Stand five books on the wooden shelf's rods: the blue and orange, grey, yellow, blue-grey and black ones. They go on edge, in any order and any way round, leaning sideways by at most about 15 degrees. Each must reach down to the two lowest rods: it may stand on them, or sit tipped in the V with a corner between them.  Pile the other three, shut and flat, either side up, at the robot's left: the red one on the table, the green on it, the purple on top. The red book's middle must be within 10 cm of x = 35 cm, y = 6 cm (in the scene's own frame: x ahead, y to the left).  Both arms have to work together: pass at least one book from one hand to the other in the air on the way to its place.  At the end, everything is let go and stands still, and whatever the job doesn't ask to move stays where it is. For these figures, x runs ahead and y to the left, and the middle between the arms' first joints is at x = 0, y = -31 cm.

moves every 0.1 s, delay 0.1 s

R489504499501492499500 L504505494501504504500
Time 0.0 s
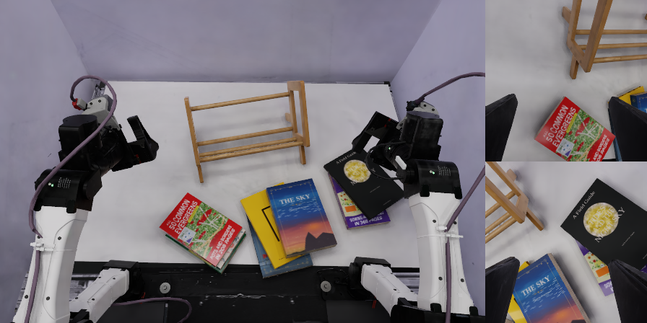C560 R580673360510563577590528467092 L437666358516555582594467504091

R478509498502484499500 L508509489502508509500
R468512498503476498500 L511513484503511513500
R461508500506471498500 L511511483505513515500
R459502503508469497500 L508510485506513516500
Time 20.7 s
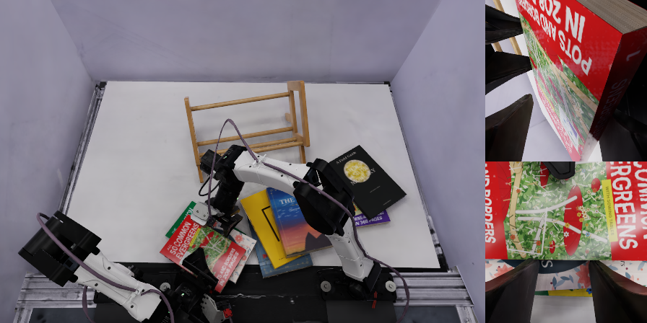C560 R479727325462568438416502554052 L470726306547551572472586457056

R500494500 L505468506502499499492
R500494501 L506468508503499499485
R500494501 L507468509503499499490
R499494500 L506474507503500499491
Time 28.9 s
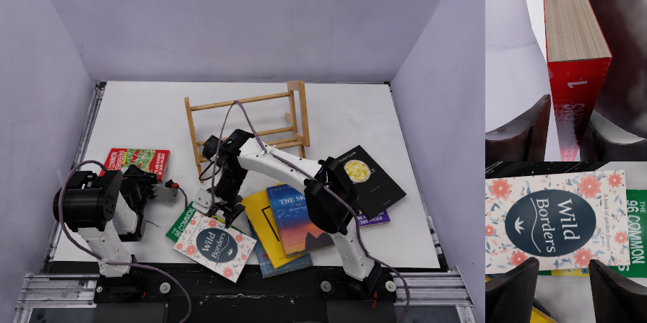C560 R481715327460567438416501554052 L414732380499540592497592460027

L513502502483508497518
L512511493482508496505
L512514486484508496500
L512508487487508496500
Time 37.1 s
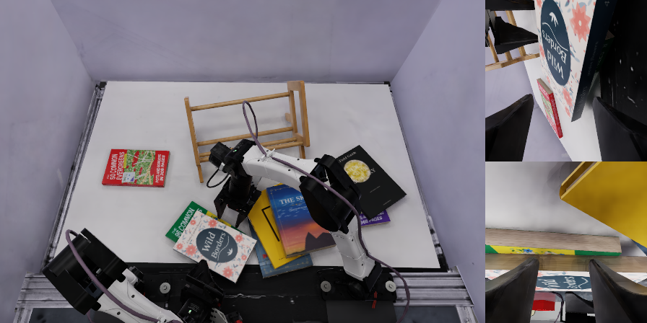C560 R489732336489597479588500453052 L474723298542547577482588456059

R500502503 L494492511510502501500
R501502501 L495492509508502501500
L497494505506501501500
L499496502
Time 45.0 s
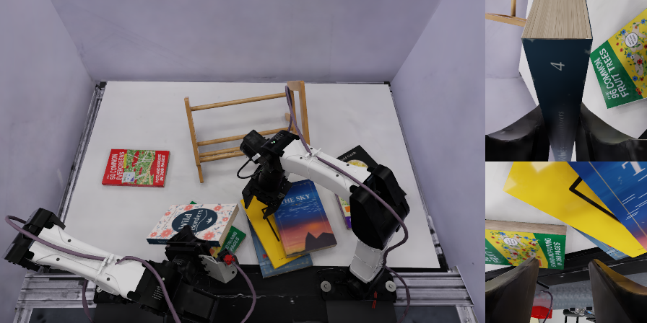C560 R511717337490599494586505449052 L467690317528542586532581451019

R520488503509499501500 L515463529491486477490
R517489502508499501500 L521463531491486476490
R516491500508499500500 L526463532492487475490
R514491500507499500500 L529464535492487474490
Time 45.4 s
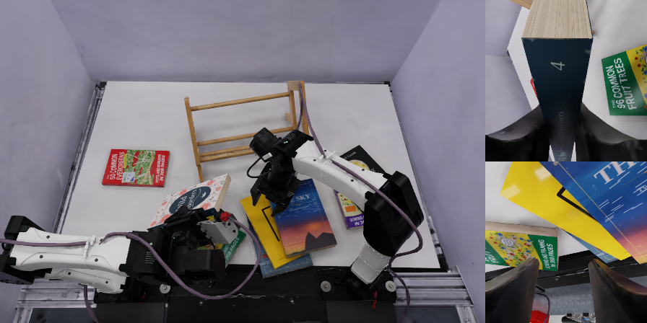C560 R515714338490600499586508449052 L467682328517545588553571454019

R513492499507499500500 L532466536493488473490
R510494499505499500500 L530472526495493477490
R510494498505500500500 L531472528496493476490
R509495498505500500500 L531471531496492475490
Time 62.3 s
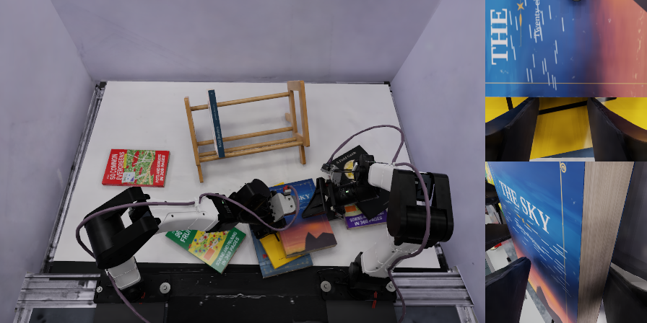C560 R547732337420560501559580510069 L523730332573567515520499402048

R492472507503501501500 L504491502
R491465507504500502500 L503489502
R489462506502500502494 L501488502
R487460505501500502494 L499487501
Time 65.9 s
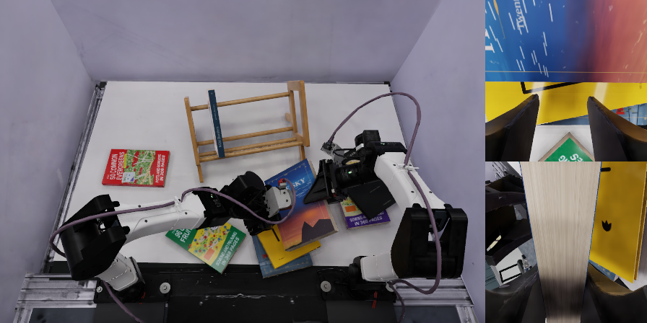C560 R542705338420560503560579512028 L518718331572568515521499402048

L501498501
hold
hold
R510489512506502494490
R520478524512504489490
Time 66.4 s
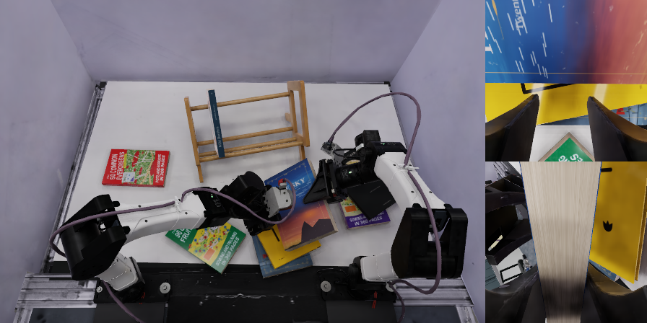C560 R542704339420559503559579513028 L518718331572568515521499402048

R524466537518506484490
R524464542521507480490
R515467542521507479490
R509469543520510479490
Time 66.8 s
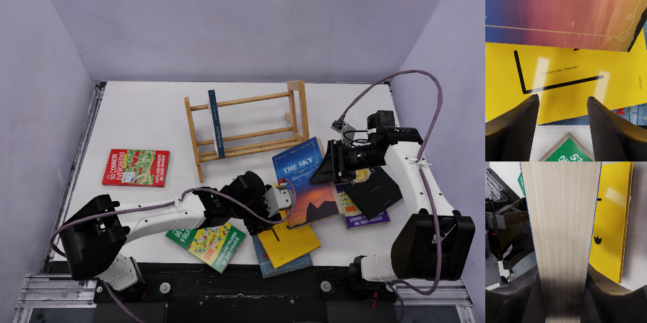C560 R546691351426564520567570525028 L519718331572568515521499402048

R499470548520511480490
R493467556523513480490
R489464566527516481490
R487463574530518482490
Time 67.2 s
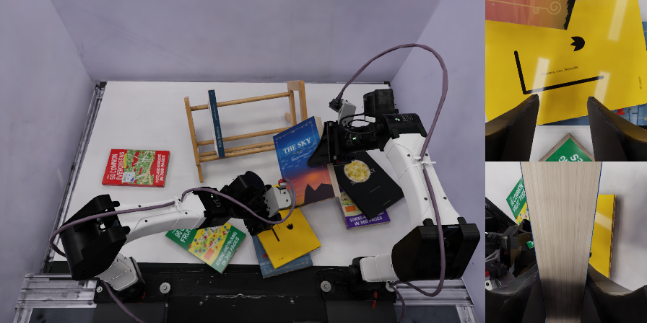C560 R542681359436570532577556532028 L519718331572567515521500402048

R488469576529520484490
R491473577528521485490
R495475574527521487490
R496472576529521487490
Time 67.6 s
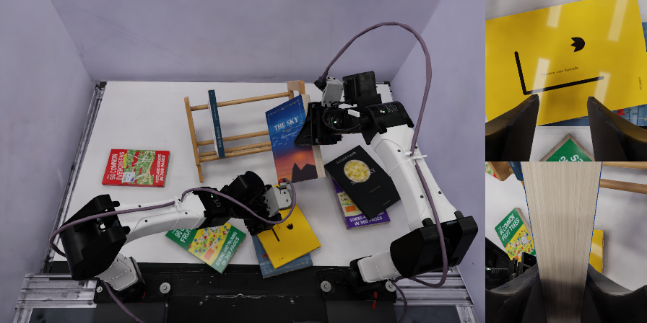C560 R535677371446571546584542533028 L519718331573567515521500402048

R495469578533522487490
R499469568530519490490
R501469561529518492490
R503470564530519491490
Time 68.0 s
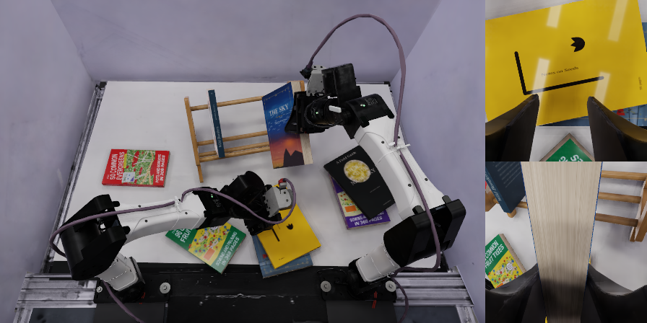C560 R531677381456570556590531532028 L519718331573567515521500402048

R502471568533520489490
R499471570534519489490
R501474566533518490490
R507474560531517492490
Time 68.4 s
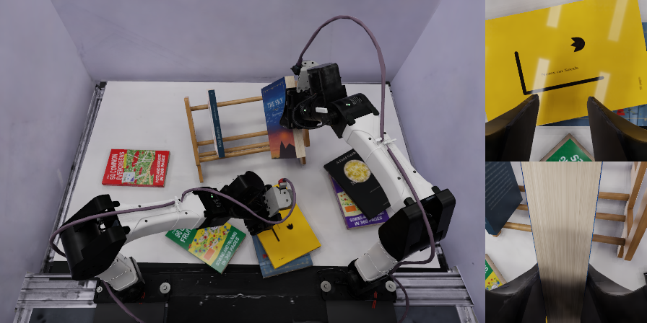C560 R528679389465568564593520530028 L519718331573567515521500402048

R510474555530517492490
R511476549528516493490
R510480545525515493490
R509481542524514493490
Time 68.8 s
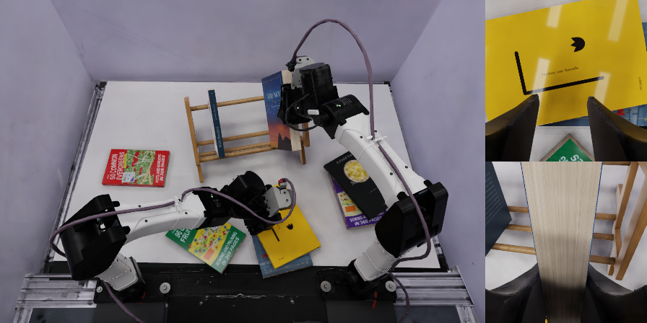C560 R528680394471564571595513528028 L519718331573567515521500402048

R509480541524514494490
R509479540524514494490
R511481541524514494490
R512481539522514494490
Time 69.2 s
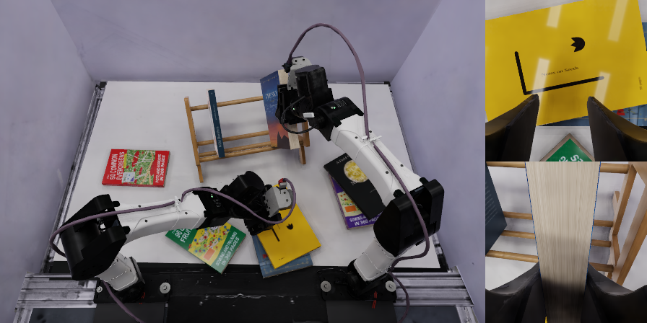C560 R527681396472561574595510528028 L519718331573567515521500402048

R514481537521514495490
R514481535520515495490
R515481535519515495490
R515481534519515495490
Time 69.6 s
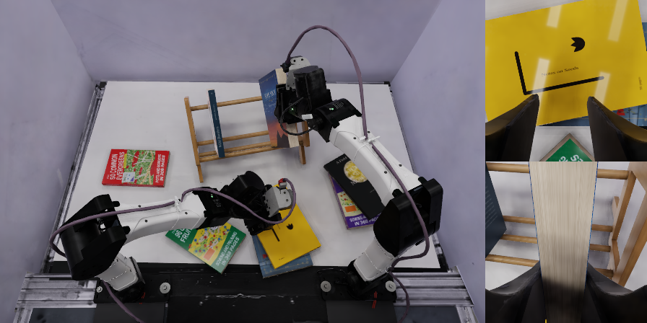C560 R526681397472560575595509529028 L519718331573567515521500402048

R515481534519514495490
R516480533518514495490
R517480531517514495490
R518480527515514496490
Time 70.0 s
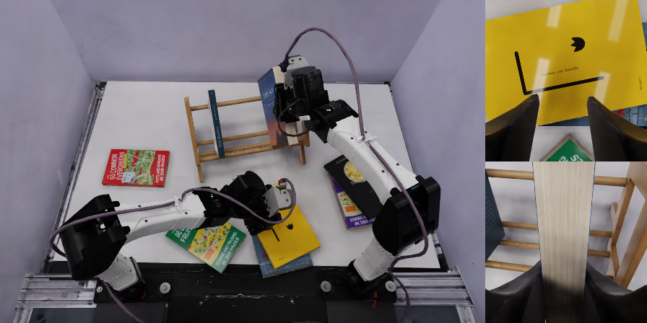C560 R525681400473557578596506528028 L519718331573567515521500402048

R518480523514513496490
R514478516512511499490
R509474512511508502490
R505474510510506503490
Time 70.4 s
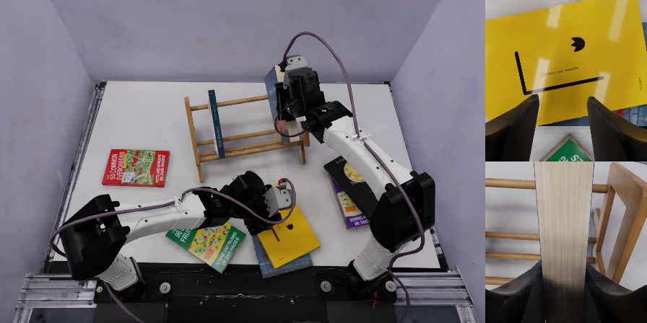C560 R529682404483554583598498521028 L519718331573567515521500402048

R502478506507504504490
R501482502505502504490
R500486499503501503490
R499488498502500503490
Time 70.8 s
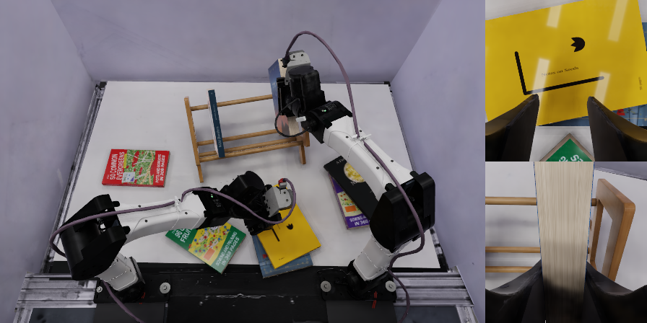C560 R530679406485549586598498518028 L519718331573567515521500402048

R499489497
R500489497
R499490497
R499493498
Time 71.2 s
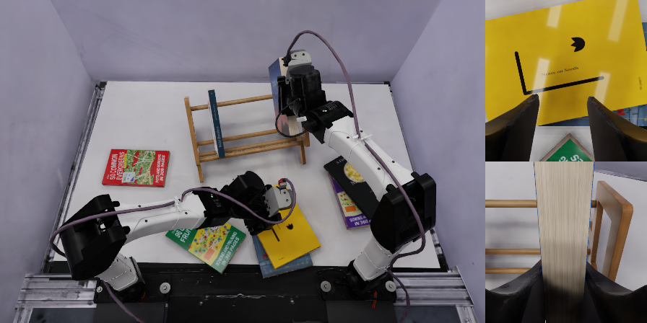C560 R530677406485548586598499517028 L519718331573567515521500402048

R499497499
hold
R498502500
R498502500
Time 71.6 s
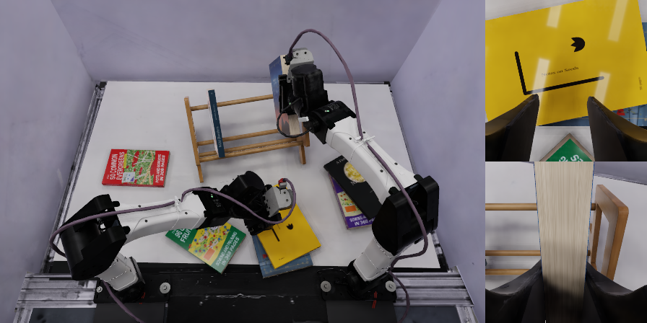C560 R530676406485547587598500517028 L519718331573567515521500402048

R498503500
R499504500
R499505500
R500505500
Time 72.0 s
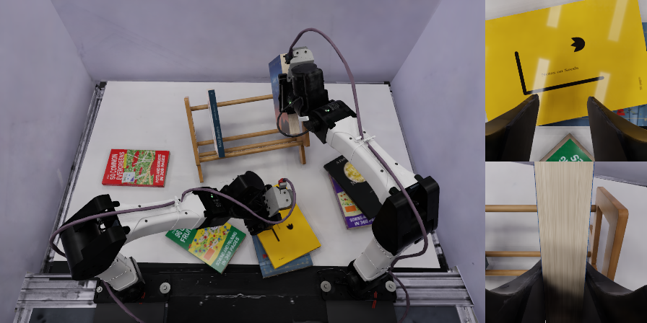C560 R530675406484547587598500518028 L519718331573567515521500402048

R500505500
R500505500
R499514502501500500490
R499523505504500500490
R498530507507500501490
R499533506507500501490
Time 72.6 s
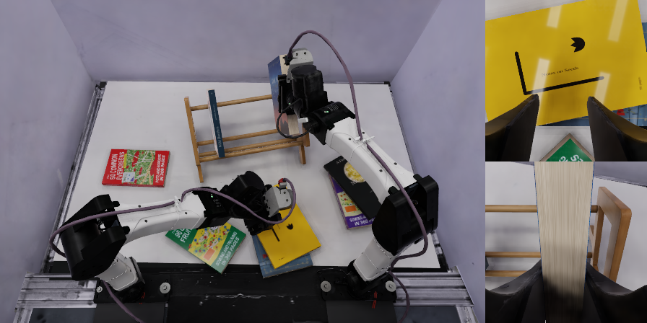C560 R529680406484546587598500518028 L519718331573567515521500402048

R499523506509500501490
R499506508510500502490
R498499509511500502490
R499499508510500502490
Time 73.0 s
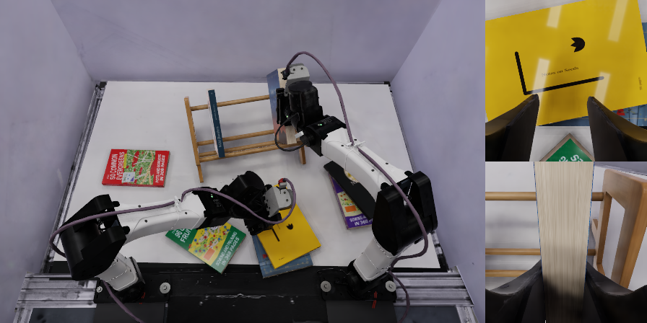C560 R529687407483544588598501518028 L519718331573567515521500402048

R500504506509500501490
R502510504507501500490
R502511504506501499490
R501510504507501499490
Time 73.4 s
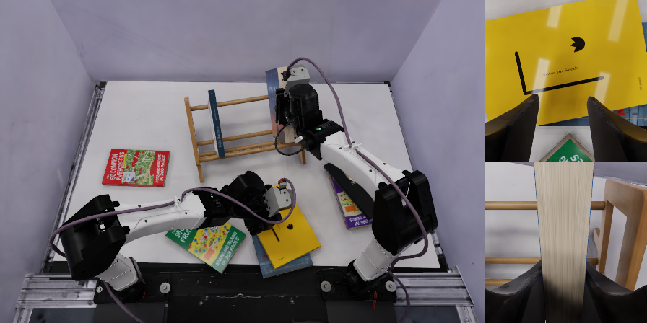C560 R529689408482539590598502519028 L519718331573567515521500402048

R502508505506501499490
R503508504505501499490
R503507503504501499490
R503507502503501498490
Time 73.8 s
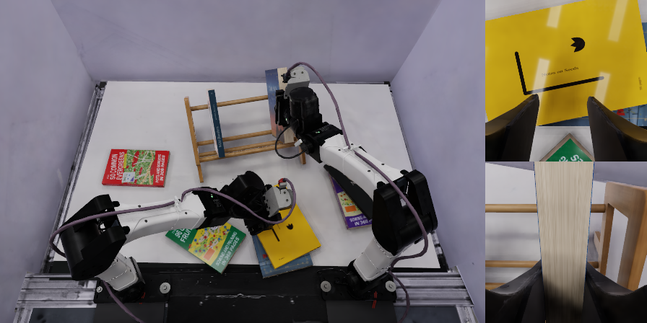C560 R528689409482536592598502519028 L519718331573567515521500402048

R503509501502501498490
R503509501
R503508501
R502505501
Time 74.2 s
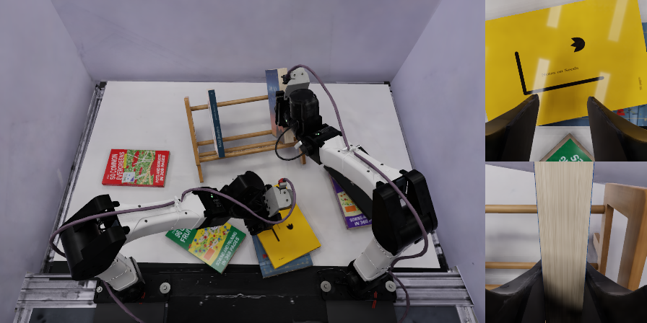C560 R529690408482535592598500519028 L519718331573567515521500402048

R501502502
R500501502
R500502501
R500504500
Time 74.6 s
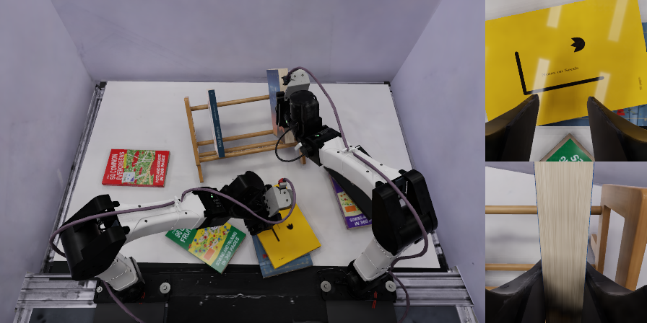C560 R529690409483533593598500518028 L519718331573567515521500402048

R500505500
R500505499
R500504499
R500503499
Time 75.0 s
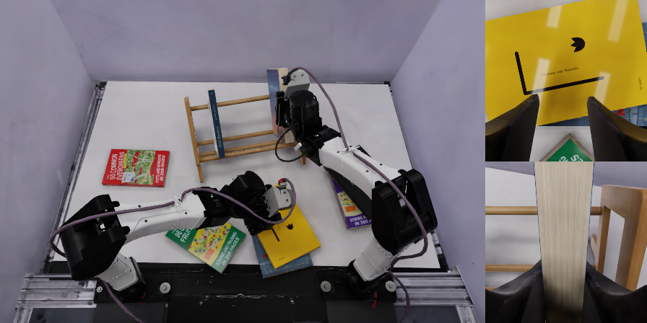C560 R529690409483534593598500518028 L519718331573567515521500402048

R500502499
R500502499
R500506499
R500511499500500500490
R500515499
R499515500501499500490
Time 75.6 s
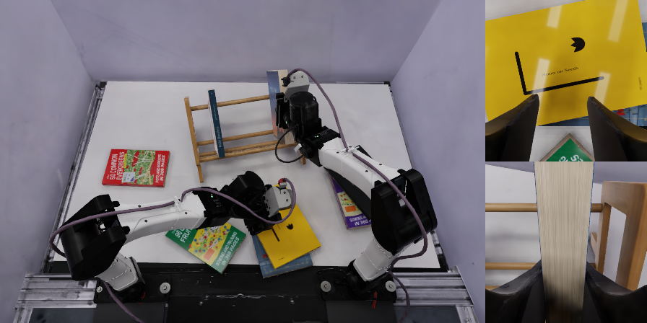C560 R530693408483535592598499518028 L519718331573567515521500402048

R498507501
R498499502503499501490
R498498501
R498498501
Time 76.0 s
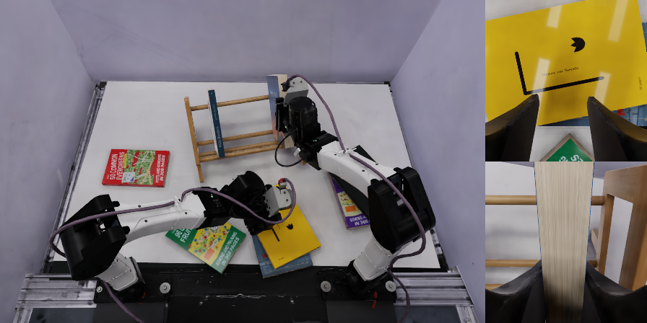C560 R530695408483534592598499518028 L519718331573567515521500402048

R498498501501499500518
R498498501501499500518
R498498501501499500517
R501508496497500498500
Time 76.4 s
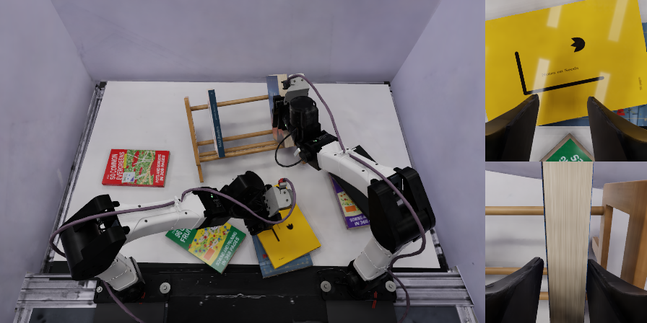C560 R529691410482527595598501518045 L519718331573567515521500402048

R502516493493500497500
R503518493492500497500
R503518493492500497500
R505515481493500497500
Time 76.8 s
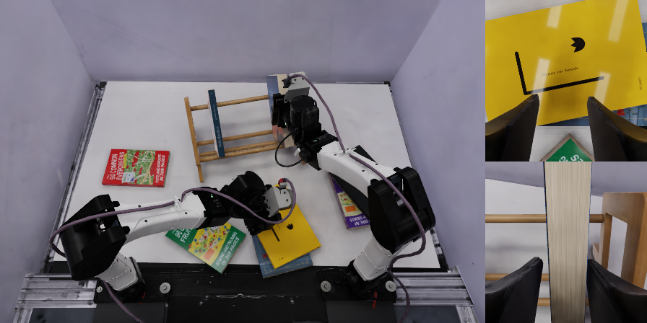C560 R529691410482527595598501518045 L519718331573567515521500402048

R507510470493500497500
R508505463495500498500
R507499462496500499500
R506498468
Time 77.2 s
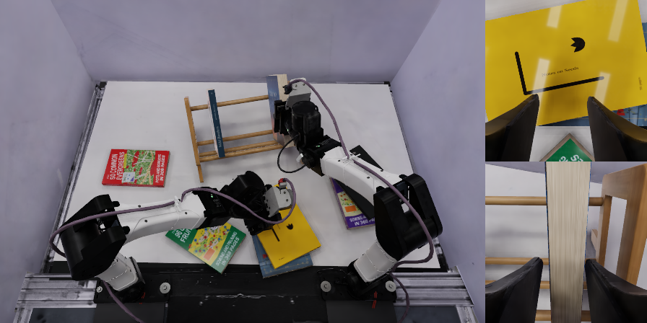C560 R530691403482529594598500519045 L519718331573567515521500402048

R506506478496501499500
R506513481495501498500
R505515482494501498500
R505514481495501498500
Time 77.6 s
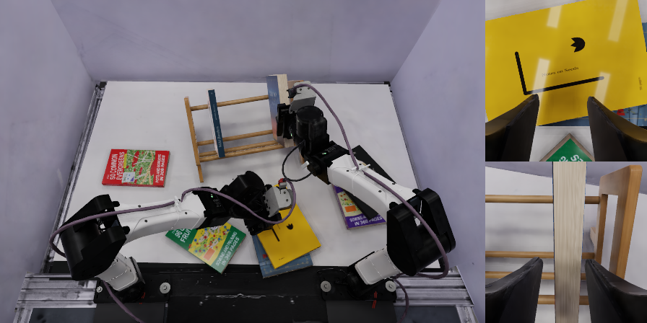C560 R531689398482529594598499519045 L519718331573567515521500402048

R504509481496501499500
R505508483496501500500
R505509484496501499500
R505511484495501499500
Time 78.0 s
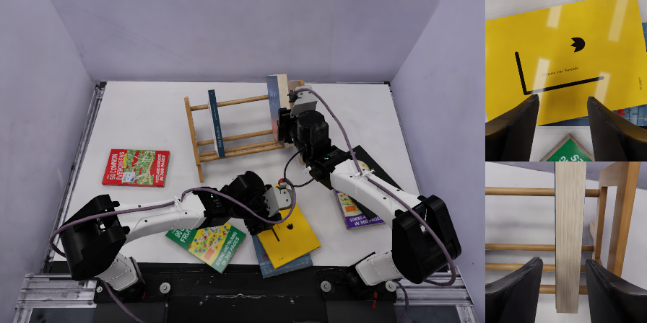C560 R532687395482528594598499519045 L519718331573567515521500402048

R504513486495501499500
R503513488495501499500
R502513491495501500500
R502514492495501500500
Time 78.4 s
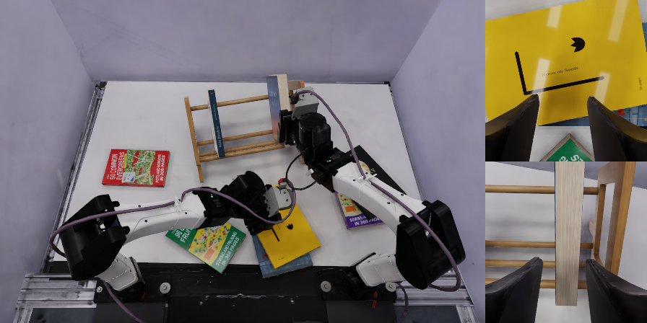C560 R532687393482529594598499519045 L519718331573567515521500402048

R502514492496501500500
R502513493496501499500
R502511494496501499500
R501505497
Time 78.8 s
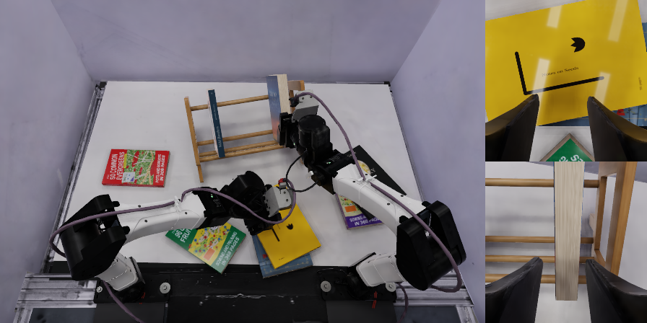C560 R532690392482532593598499519045 L519718331573567515521500402048

R501502498
hold
hold
hold
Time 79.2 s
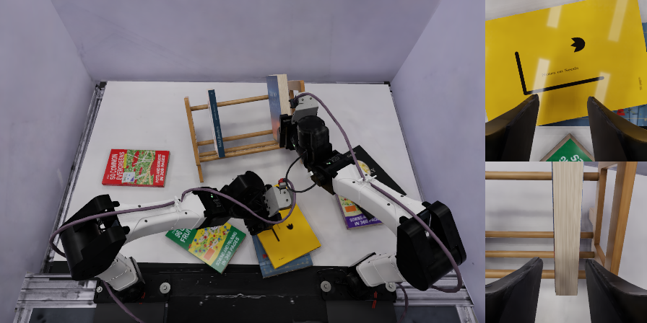C560 R532690391483533593598499518045 L519718331573567515521500402048

hold
hold
R503499487495496504500 L499501499
R507498473489492508500 L497501498
R510501462484488511500 L496501497500499500500
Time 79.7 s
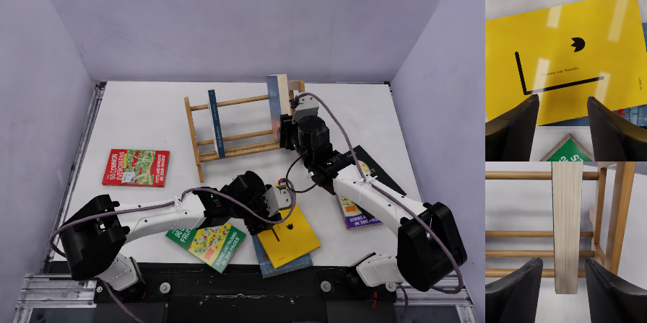C560 R533690388481535592598501520045 L519718331573567515521500402048

R512504459481486513500 L495502497
R510518460477485513500 L494504496500498501500
R506530459474483513500 L494508495
R503538460472482513500 L492510494498498502500
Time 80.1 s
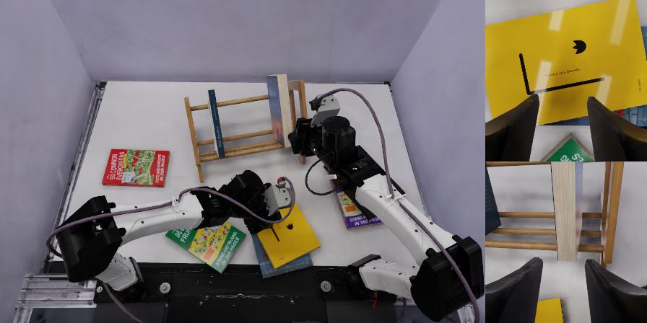C560 R539688379468543584595517527045 L519716332573566517522501402048

R503537459473481514500 L491511492498498502500
R502533461474481515507 L490510491498498501500
R502531461476481516507 L490508490498497501500
R501530462476480516507 L489507490498497500500
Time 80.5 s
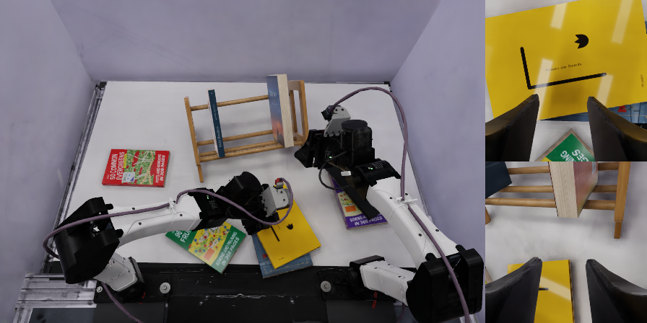C560 R543697369453556568588536531051 L516717331572566518523501403048

R501530462477480516500 L489507490499496500500
R501531463477479517500 L488508488498496500500
R501533462476480517500 L487509488498496500500
R500532462477480518506 L487510489498495500500
